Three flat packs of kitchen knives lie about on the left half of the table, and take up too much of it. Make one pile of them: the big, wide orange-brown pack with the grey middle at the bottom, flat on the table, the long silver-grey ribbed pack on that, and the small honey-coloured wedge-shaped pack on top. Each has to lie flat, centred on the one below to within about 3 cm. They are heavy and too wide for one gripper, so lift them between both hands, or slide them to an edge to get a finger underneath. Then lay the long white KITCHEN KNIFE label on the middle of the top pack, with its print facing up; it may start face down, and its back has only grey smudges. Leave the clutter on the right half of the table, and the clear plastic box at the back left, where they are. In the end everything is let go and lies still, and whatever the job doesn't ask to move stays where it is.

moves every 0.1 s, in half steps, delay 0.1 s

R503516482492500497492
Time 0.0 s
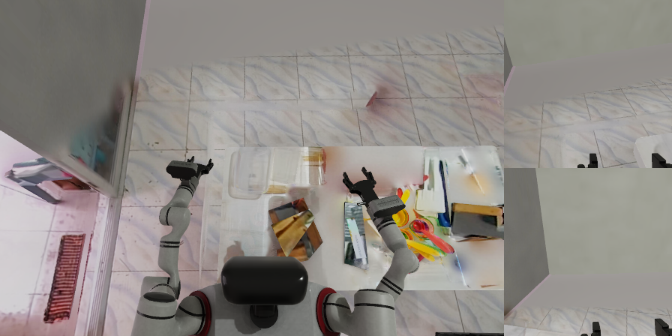C568 R594759352473529592596501528063e587746232 L455786374511558580599501486063e443746254

R509534467482502495492
R515562441469502492495
R516578421461502489500e536476447
R521586411457504487500e540472445
R529586410457504485500
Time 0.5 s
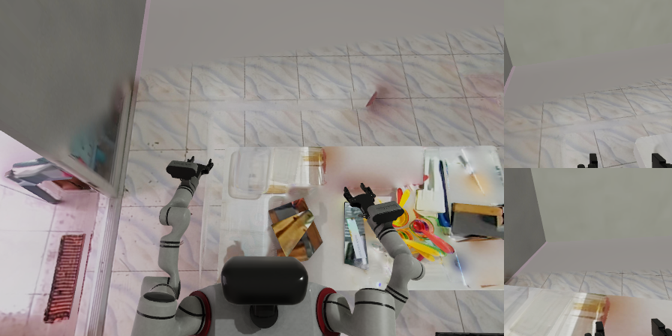C568 R597774337478555581597503524056e591743226 L455786374511558580599501486063e443746254

R527588410457504487500
R521588407455504486500
R519582411457502489500e523484488
R520576417461502489500e525486494
R521564431467502489500
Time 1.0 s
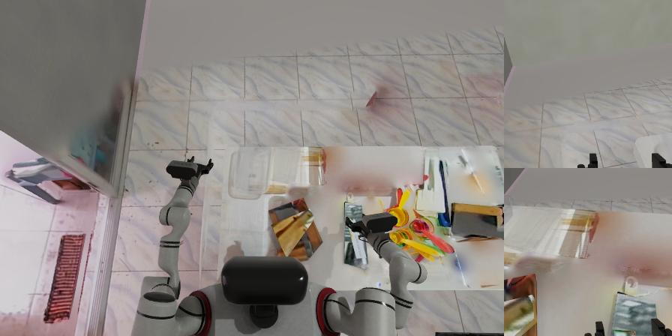C568 R603795315488583555598501519056e596740221 L455786374511558580599501486063e443746254

R514554443473502492500
R509536465482500495500
R504524476488500497500
R501510490494500500500
R498504496
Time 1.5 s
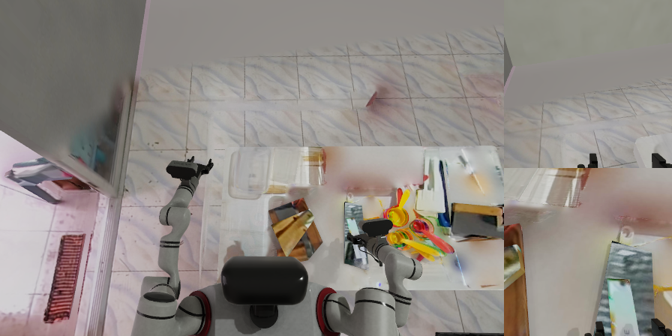C568 R605804306492590542598500518056e598739221 L455786374511558580599501486063e443746254

hold
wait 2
R502506498
R504512496
R504510498
R502510498
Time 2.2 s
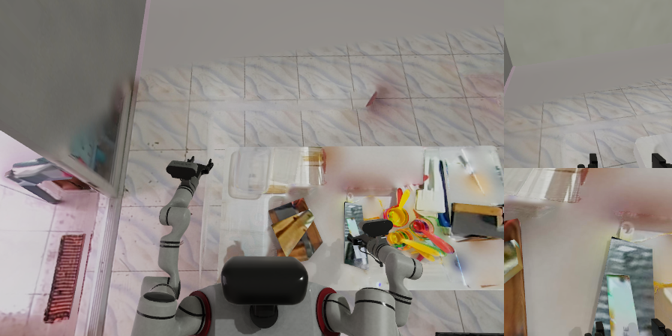C568 R606805305492591541598500518056e598739221 L455786374511558580599501486063e443746254

R500512500
R500510500
R500512500
R500514500
R500512498
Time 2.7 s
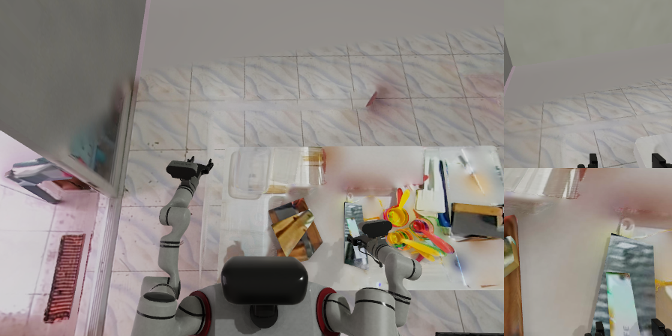C568 R606808305492591541598500518056e597739221 L455786374511558580599501486063e443746254

R500510500
R500510500e506494494
R498510500e506494494
R504508498
R502510498
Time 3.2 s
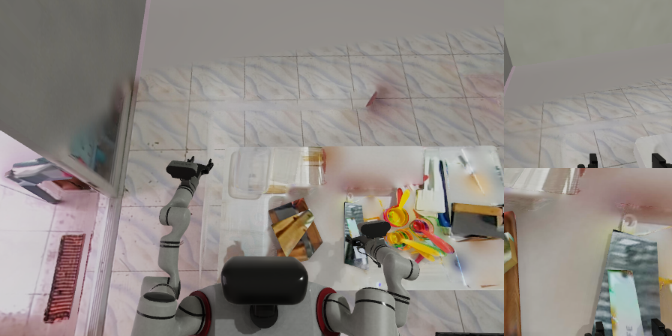C568 R606811305492591542598501518056e597739220 L455786374511558580599501486063e443746254

R500510500
R500510500
R500510500
R498510500
R498512500
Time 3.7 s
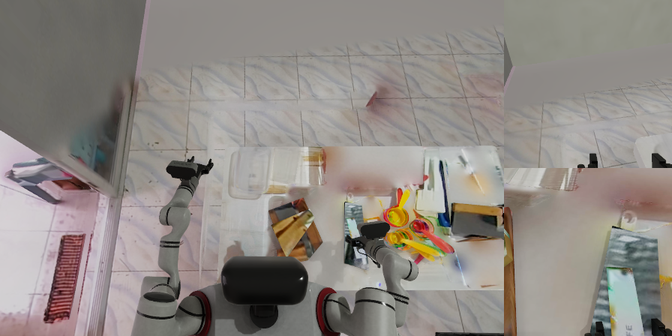C568 R606812306492590542598500518056e597739220 L455786374511558580599501486063e443746254

R500500500
R500500500500500500500
hold
hold
hold
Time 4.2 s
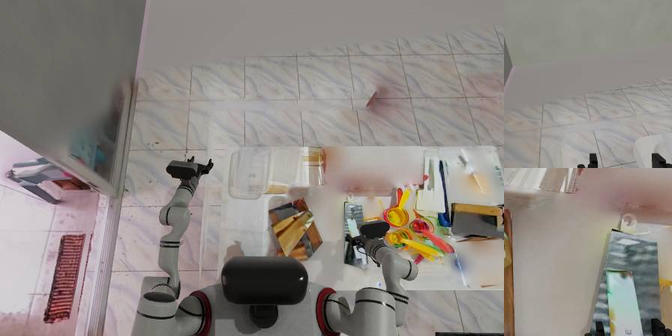C568 R607812306492590543598500518056e597739220 L455786374511558580599501486063e443746254

hold
R500502498500500500471
R500502498500500500471
R498502498500500500482
R498502498500500500492
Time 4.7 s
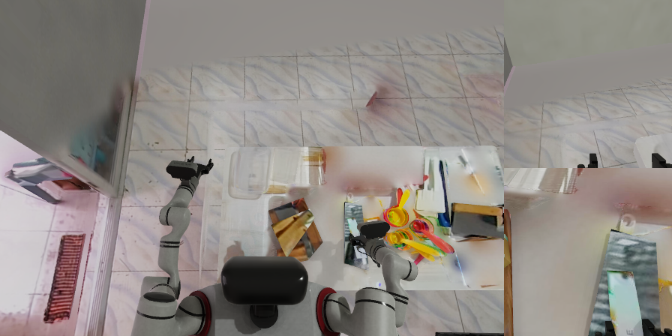C568 R607812306493590543598499518035e597739220 L455786374511558580599501486063e443746254

R498502498498500500492
R498502498498500500492
R498476498
R498452498e526486496
R504462504e522488498
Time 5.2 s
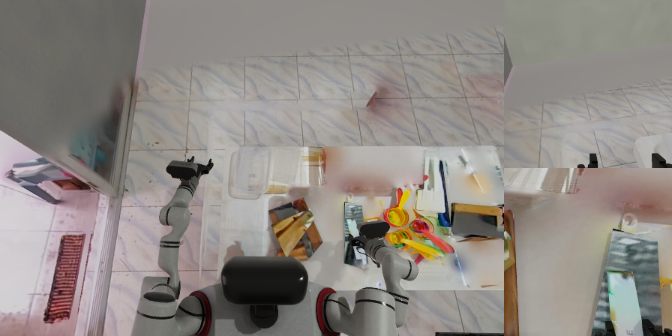C568 R606808306492590542598500517035e598739220 L455786374511558580599501486063e443746254

R506488500
R504498500
R504496502
R504496502
R502496502
R502496502
R504496502
R504498502
R504498502
R504498502
R504496502
R504496502
R504496502
R502498502
R502498502
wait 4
R492484521
R485470541
R470474580502502500490
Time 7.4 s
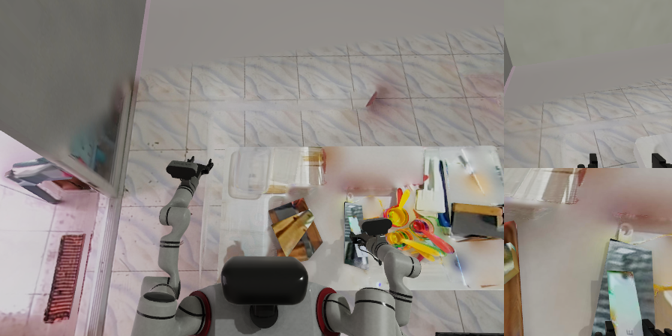C568 R605804310493590543599500517035e600739226 L455786374511558580599501486063e443746254

R462486603500508500490
R447494618500508500490
R443498620498506500490
R443500620498506500490
R443498620500508500490
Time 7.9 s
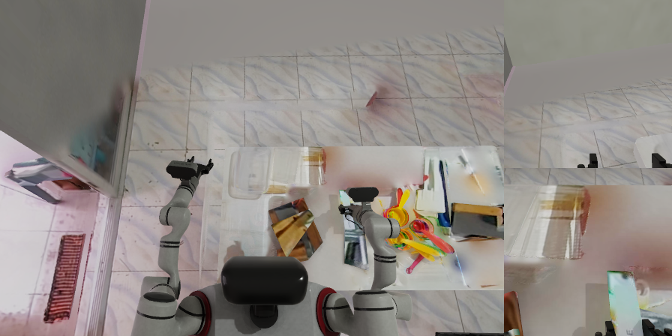C568 R595802338497591542600500506035e599741252 L455786374511558580599501486063e443746254

R445496614500506500490
R449496608500506500490
R461498587502506500490
R469500568502504498490e489470559
R483514539e499478536
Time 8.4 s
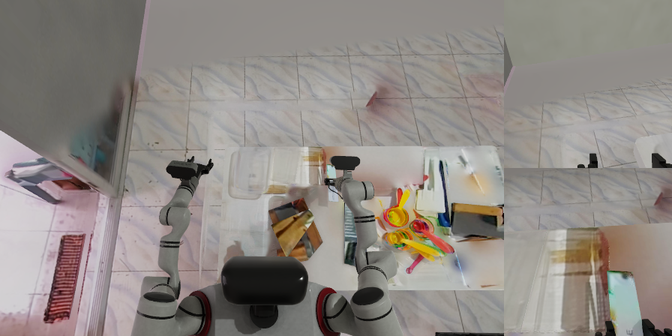C568 R584803362500591542600501498035e592738274 L455786374511558580599501486063e443746254

R492520521
R498530506
R496534502
R496534500
R496534498e506498500
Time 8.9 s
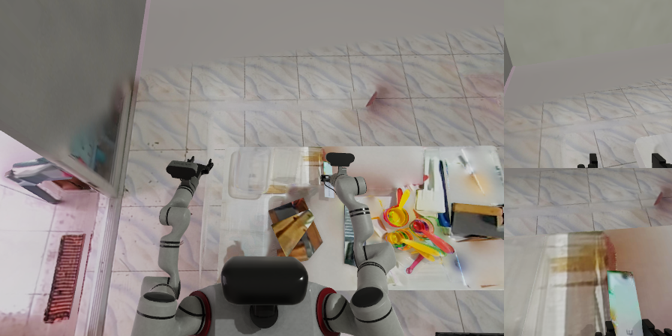C568 R584810365501590543600500499035e591736278 L455786374511558580599501486063e443746254

R496530498e510496501
R504526498
R504514498
R500506498
R498504498
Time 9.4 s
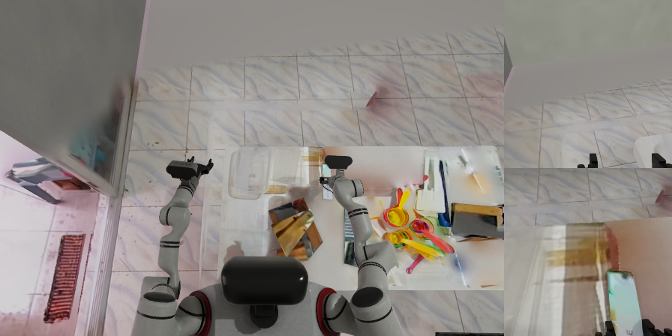C568 R584815365501590543600500499035e592735278 L455786374511558580599501486063e443746254

R498504498
R496502498
R496502498
R498502498
R498502498
R498502498
R498502498
R498502498
hold
R500500498500500500516
R500500498500500500516
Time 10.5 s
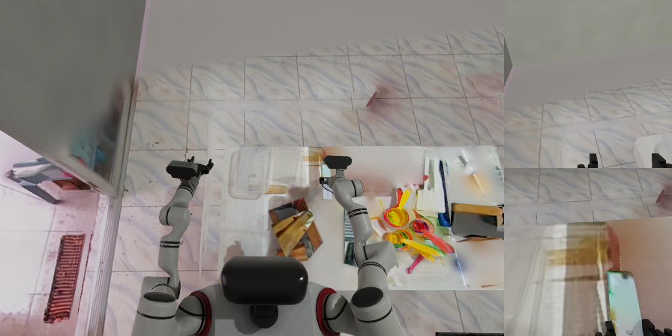C568 R583815365501590543600500499038e592735278 L455786374511558580599501486063e443746254

R500500498500500500511
hold
R500486498
R500472498
R502472500e516490505
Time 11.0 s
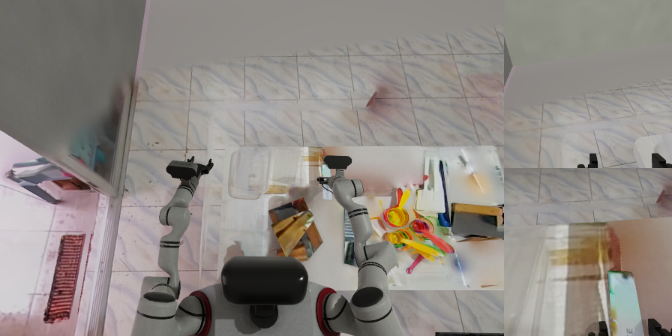C568 R583812365500590543600500500049e592735278 L455786374511558580599501486063e443746254

R504478500e516490505
R506488498
R504496500
hold
hold
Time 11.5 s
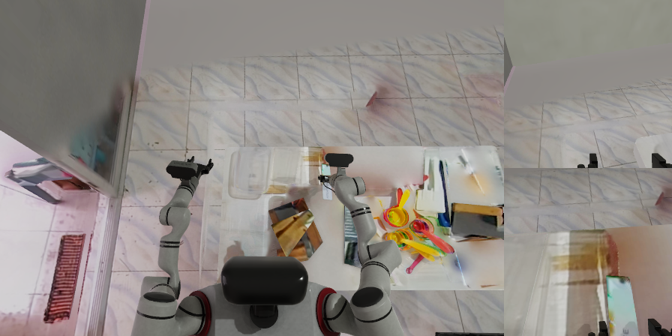C568 R583809365500590543600500499049e595734278 L455786374511558580599501486063e443746254

hold
R497500490496498504487 L517504483494498496462
R491498481492494505487 L535508465489496491462
R488494469487488507491 L561516439481496483474e514506479
R483490463485486511500 L578522420476494478493e514506475
R481488458485486513500 L583524412473494480500
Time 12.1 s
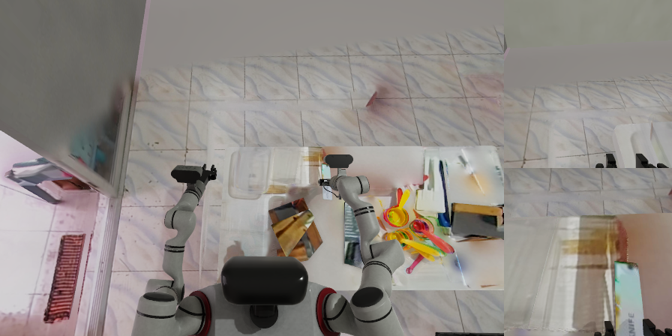C568 R580809358492594534600505508036e596732279 L467788363516566573599488490025e446747251

R481488456483484513500 L585524410472492478500
R481488456483484513500 L587524408472492476500e497502486
R481488456483484513500 L585524410474494478500e489500489
R479488456483484513500 L581524410473494480500
R479488456483484513500 L583522410471494480500
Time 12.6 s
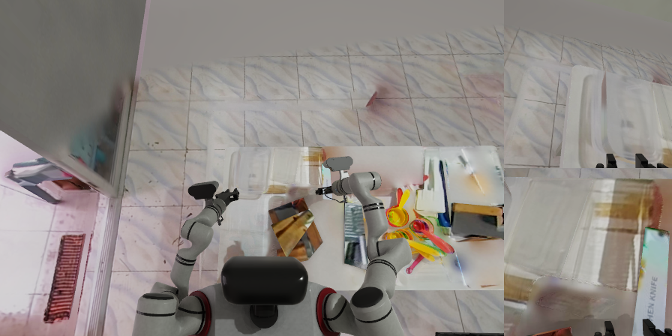C568 R575807346478596516596518522036e600729281 L490794339527578557594465503025e448748247

R479488458483484513500 L587520410472494478500e494500496
R479488458483484513500 L587520412474494476500e490500495
R477488458485484513500 L585520410474494478500
R477488456483484513500 L585520410474494478500
R479488458483484511500 L585518414476494478500e495500492
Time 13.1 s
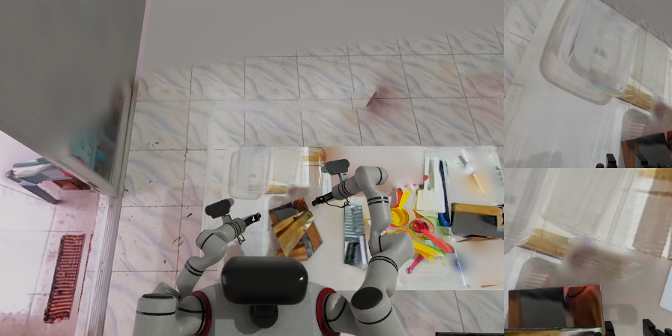C568 R569805333466594496588533533036e600726285 L513799316541583538583449521025e449748244

R479488462485486511500 L581518418476494478500e492500495
R480490468487488509500 L565516433479496482500
R486492475489490507500 L554512446483496485500
R489492485494492506500 L539508463489496489500e492498503
R493496489496496504500 L524506476492498493500e483498513
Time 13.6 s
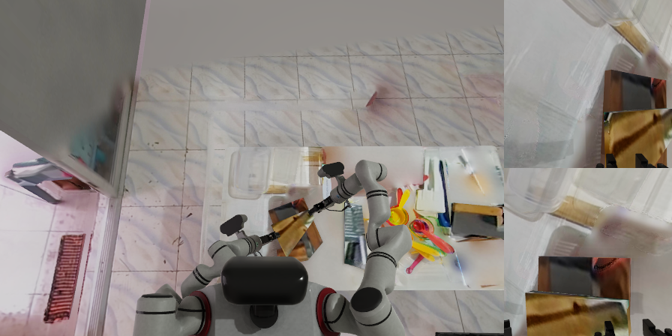C568 R565803325461590482582543538036e598723288 L529803300552581526573442535025e449749242

R496498496 L509502491
hold
hold
hold
R494512500 L504514502
R490526501 L508530507
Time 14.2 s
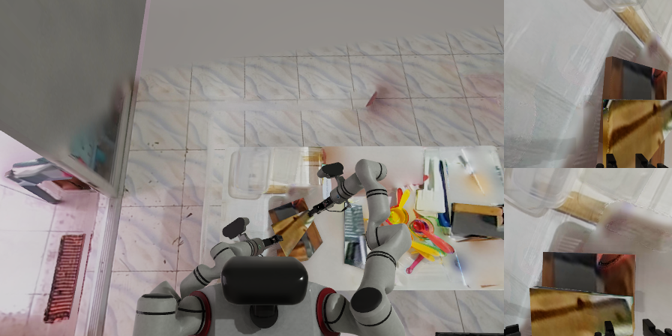C568 R565804325460590481581544538036e597723289 L531804299553581526573441536025e447748244

R488532499 L508532505
R488528497 L512524505e482494529
R487518493 L517514507e481494543
R483510491 L515508511
R483504489500498502500 L517494509504500498500
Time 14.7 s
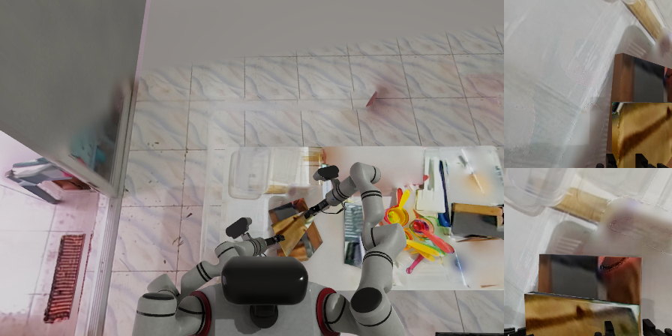C568 R561809324460590481581544538036e595724289 L533810300553581525573442536025e445747249

R485500487498498504500 L515488509504498496500
R479498482496498506500 L519480514505500492500e481490535
R474496478493498508500 L525476516507500490500e476488546
R476476478493498508500 L523456518509502493500
R475456480493498508500 L523436516509502493500
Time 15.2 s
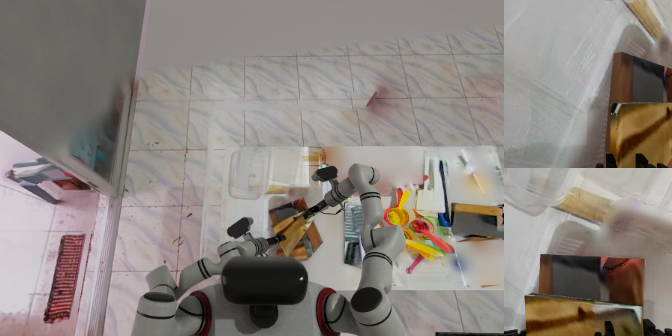C568 R561808324461590482581543539037e595725288 L533809300552582526573442537026e443746255

R477464482493496508500 L525444516507502490500
R477482482493498508500 L523464516507500490500e494494520
R475490480495498508500 L521474516507500492500e495494518
R475490482495498508500 L523474516507502492500
R477492480493498508500 L525476514507500490500
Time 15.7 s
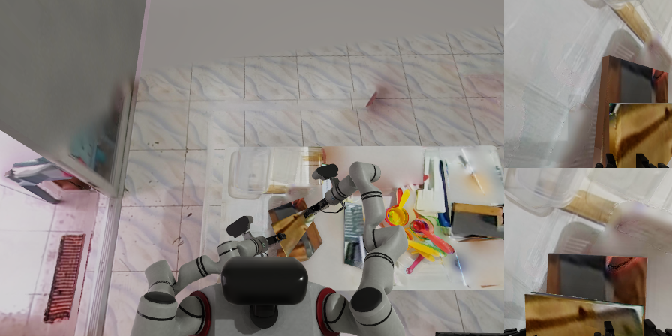C568 R561805324461590482581543539037e596725288 L534805301552581526573442536027e442745258

R477492480493498508500 L523476514507500490500
R475492482493498508500 L523474514507500490500
R475492482495498508500 L523474516505500490500
R477492482495498508500 L523474516505500490500
R477492480493498508500 L525474514507500490500
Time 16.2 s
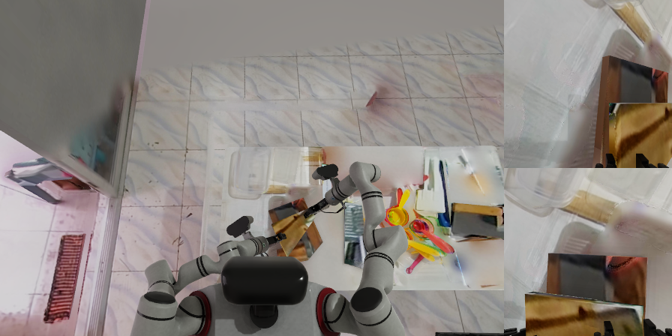C568 R561805324461590482581543539037e596725287 L534805301552581526573442536027e441745257

R477492480493498508500 L523476514507500490500
R456492475495498508500 L504476506507500490500
R437492465495498508500 L486474497507500490500
R416494449493496508500 L461478485505500492500
R404494442493496508500 L449478480505500492500e426478470
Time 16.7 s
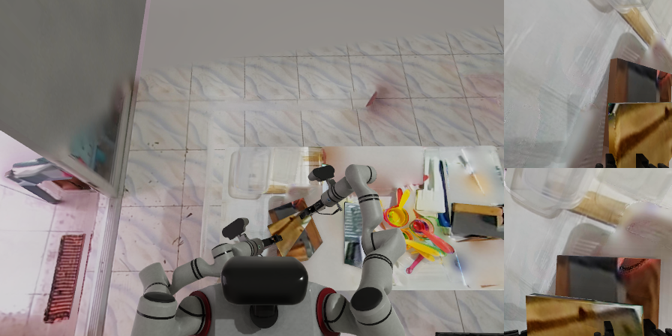C568 R554804321461590482582543538037e594729285 L526805297552581526573442536027e434743253

R396496440495496508500 L441478479507500492500e421472460
R396496440493496508500 L441478479507500490500
R396494438493494508500 L442478477505500490500
R396492440495494508500 L444476478505500490500
R394494440495494508500 L443476480507500490500e441450435
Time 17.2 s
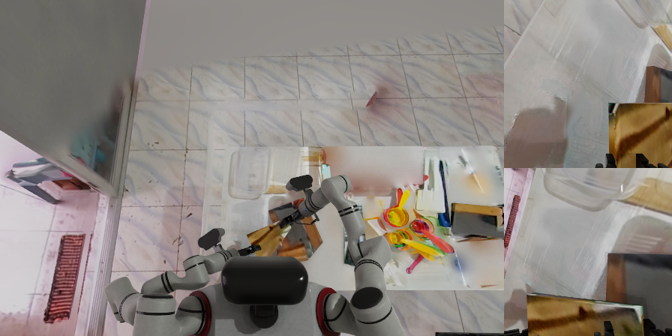C568 R533804311460590482581544538037e586736280 L505805288552581526573442536027e415733242

R394494440495496508500 L443476480507498490500e445442436
R394490442495496508500e472508496 L443474482505496490500
R394490444495494508500e476502502 L443474482507500490500
R396486448497494508500 L447474484507500490500
R396486446497496508500 L447476484507498492500
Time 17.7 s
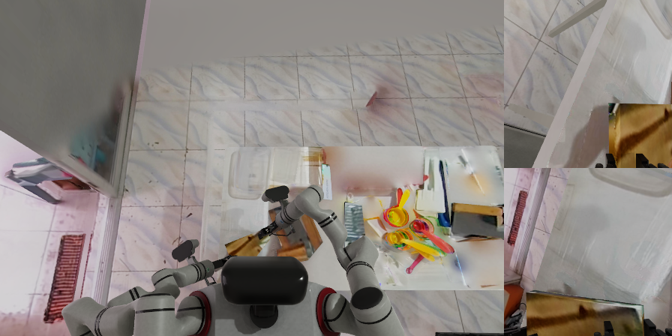C568 R513805301461590481582544538037e579738278 L485805279552581526573442536027e401717232

R409496453497496510500 L463488491507498492500e477444484
R425506460497496510500e487496509 L478498498507500490500
R450516472495498508500e505490514 L501504510507500490500
R469518482497496508500 L520506522509500491500
R479514484498498506500 L532498525509500489500
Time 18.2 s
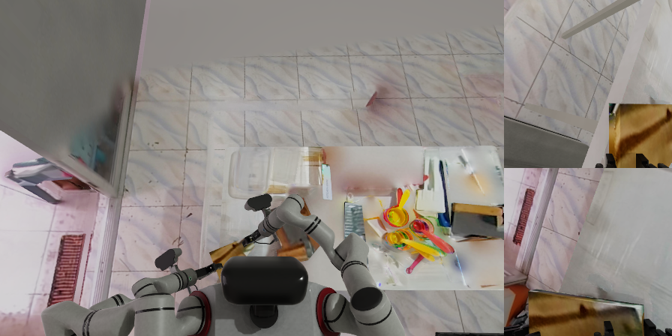C568 R502810297460590481581544539037e575738279 L474811274551582526573443536027e396707230

R477506482496500506500 L530492524509500491500
R485500489498500506500e515486519 L523486518507500492500
R490496493498498504500e524480526 L515484511505500492500
R502492502500498502500 L506488502502500496500
R511496509502502500500 L492496495500502500500
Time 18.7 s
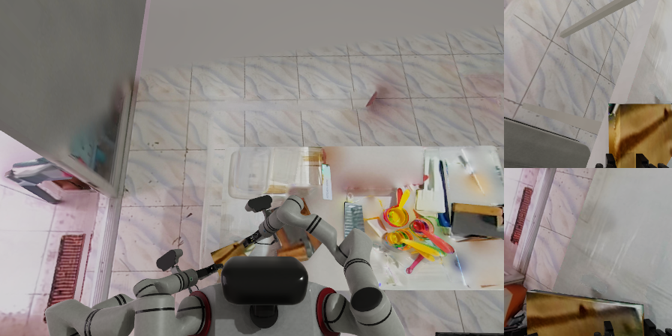C568 R503812297460590480581544539037e578736282 L475812274553581527572441536027e397708231

R517478511 L485478489
R523460512e528474524 L477462488
R511470509e520478522 L486472495
R508492507 L492494497
hold
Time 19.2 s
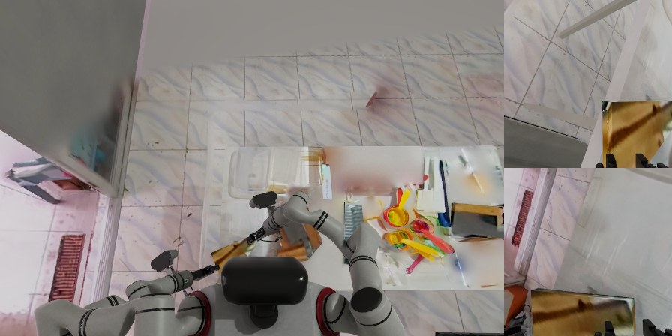C568 R506806298460590481581544539036e583733285 L472807272553581526573441535026e395702231

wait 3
R520500506500500498509
R541500513500500496509
R579504522502504494506
R602502532502506494500
R620504535503508492500
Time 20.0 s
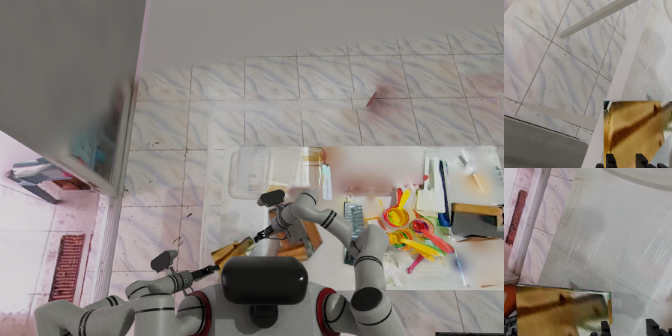C568 R520807302463591483582541539044e591731283 L472807272553581526573441536026e395702231

R618502535503508492500
R620502533503506492500
R620502535503508492500
R614504533503508492500
R606504530503508492500
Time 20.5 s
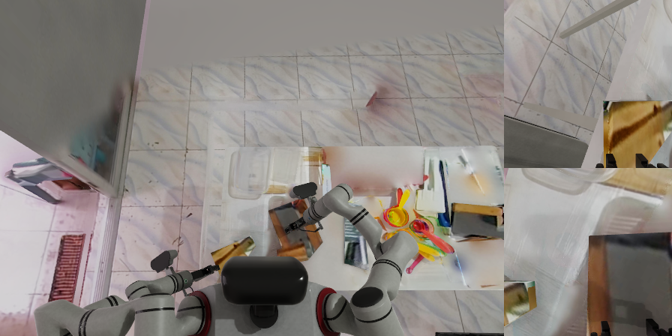C568 R549807311468594487586534537044e605726280 L472807272553581526573441536026e395702231

R588502525500506494500
R573500522500506494500
R547498516
R531498508
R514500503
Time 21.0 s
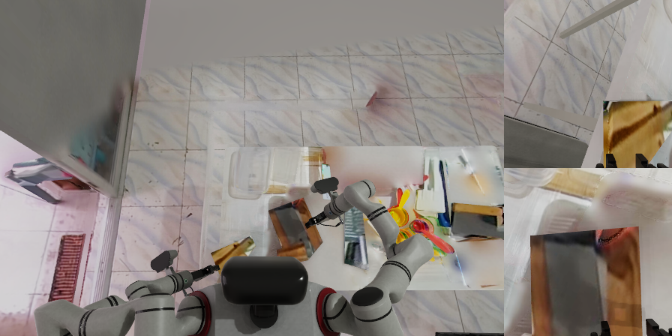C568 R565808315472595489589530535044e611722278 L472807272553581526573441536026e395702231

R506500502
hold
hold
hold
R496510502
R492524501
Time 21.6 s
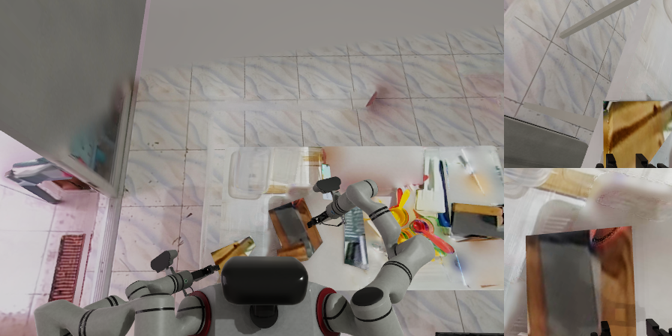C568 R566808315472595489589530534044e611723278 L472807272553581526573441536026e395702231

R488526501
R488524495
R486514495
R487506493
R473502488
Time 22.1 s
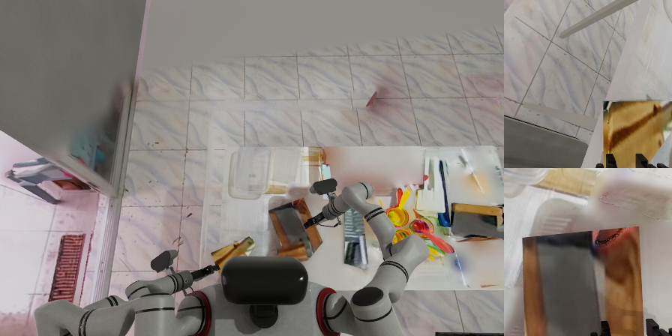C568 R563813315471595489589531534044e608725278 L472807272553581526573441536026e395702231

R461502483
R440502475
R434502475
R438502477
R445500480
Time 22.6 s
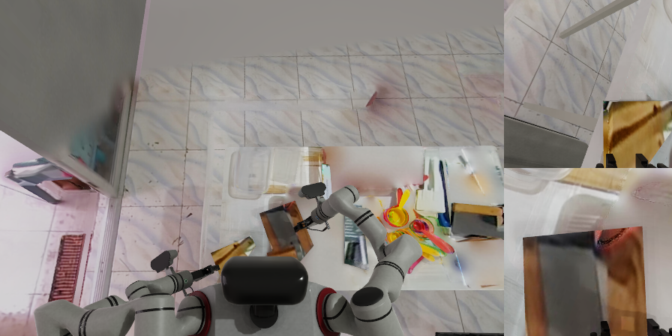C568 R550813311472595489589530533045e605728278 L472807272553581526573441536026e395702231

R461500485
R471500488
R487502493
R492500493
R494500496
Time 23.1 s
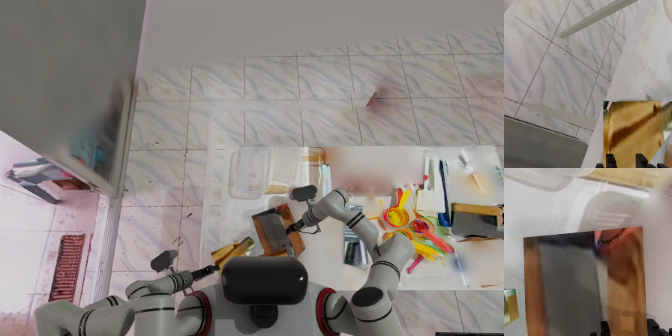C568 R545813309472595489589530533045e602729279 L472807272553581526573441536026e395702231

R494500496
R496500496
R496500496
R496500496
R496500496
R496500496
R496502496
R496502498
R498500498
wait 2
R518496499502504500488 L525500510500502500490
R538492497502506500488 L551500518502506498490
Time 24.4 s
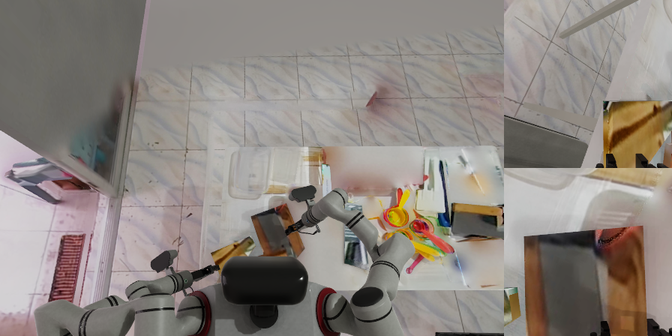C568 R545812308471595489589531534041e605729277 L473807273552581526573442535022e396706232

R570490499504510502493 L588500531504512496493
R592486501504514502500 L609504539504514498500
R606490500504518500500 L629498546506516498500
R604490500504516500500 L627500544504518498500
R604492498504516500500 L627498544504518498500
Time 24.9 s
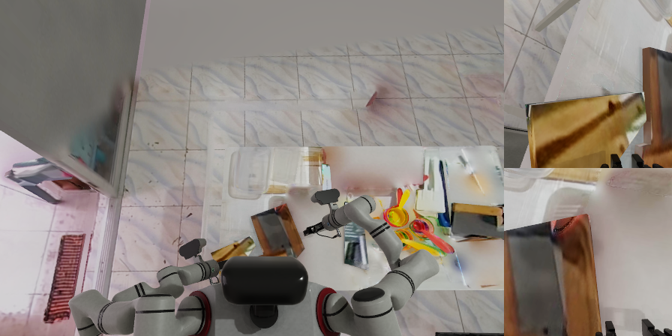C568 R566810307468595495591532526034e616725266 L501807282557579522576439524016e408726240

R604492500504516502500 L627500544506516498500e593578569
R604496498504518502500 L629500544506518496500e601564568
R604494498504518500500 L627502542504518498500
R605494496504516500500 L629498540504516498500
R604496498504516502500e515488467 L631496538504518496500
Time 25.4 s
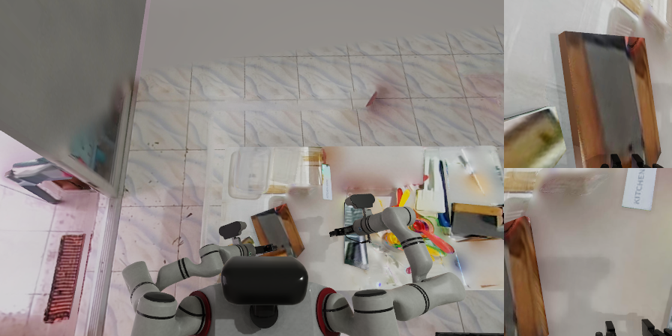C568 R590808306465594502593534516034e624720254 L533808294561578517577438510016e432740259

R600498498502518502500e510492475 L625498538504518498500
R595500493502516502500 L623496538504516498500
R581500496502512500500 L606496528504514496500
R568502497502512500500 L587496523502512496500e571462564
R544500501502508500500 L557498514500508500500e548460558
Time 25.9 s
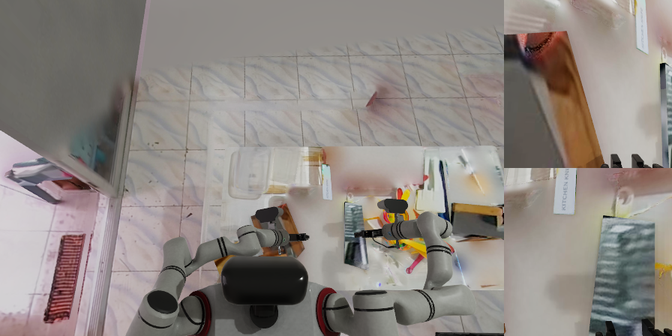C568 R612808305464593508593536507034e627717250 L560809303564576511577436499016e455739275

R532500500500506500500 L537494513504506500500
R516498503 L516500503
R508498503 L504500500e503492510
R504498502 Le501492510
R506498502
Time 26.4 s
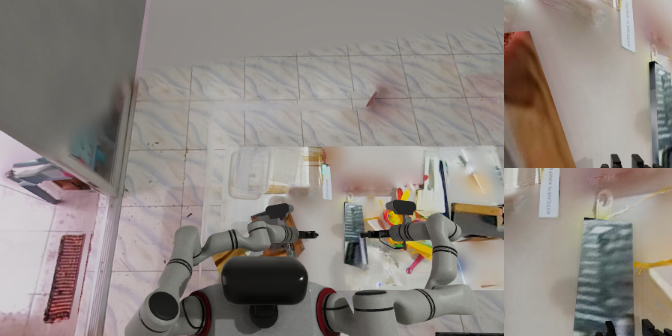C568 R615809305464593509593536505034e627716250 L565808304564576511577436496016e461734281

R506498502
R506498502
R506498502
R504498502
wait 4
R500512498
R498522496
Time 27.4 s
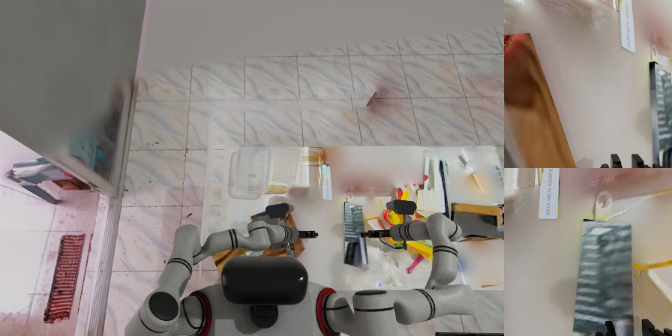C568 R616809305464593510593536505034e627717250 L565808304564576511577436496016e461734282

R492526495
R488524495
R484516495
R484508497
R468504498500496506495
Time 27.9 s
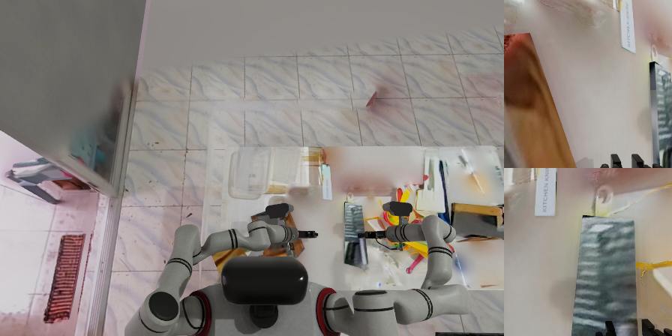C568 R613812305464593510593536504034e625719251 L565808304564576511577436496016e461734282

R456504499499494512495
R432504499498490520490
R416504500498488526492
R410502501498488528491
R414502501496488526495
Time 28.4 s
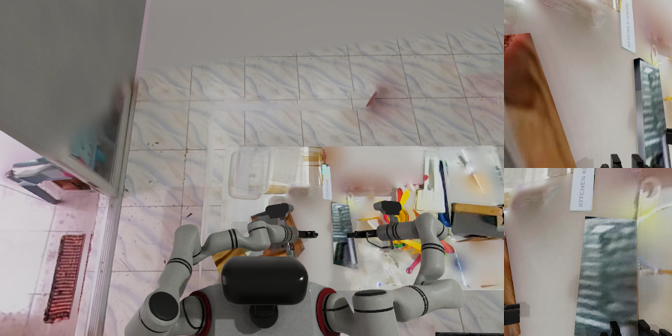C568 R598813306449586506586551511022e622722255 L565808304564576511577436496016e461734282

R428502502496488522495
R438502501497490518500
R454500500497494512500
R466500499499494510500
R482502497500496506500
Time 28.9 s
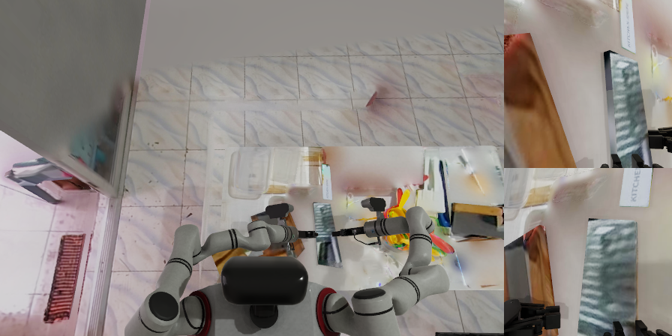C568 R585813307437578501577562517017e618725262 L565808304564576511577436496016e461734282

R490502497
R494500496
R496500496
R496500496
R496502496
